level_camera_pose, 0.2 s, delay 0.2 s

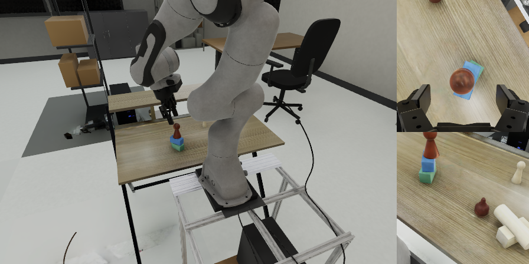R -112 501 843, 27 96 -5, -17 0 -99, 66. Camera 663, 0 57 82, 100 0 0
R472625461527596495483500401066

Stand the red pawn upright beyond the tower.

R474631461
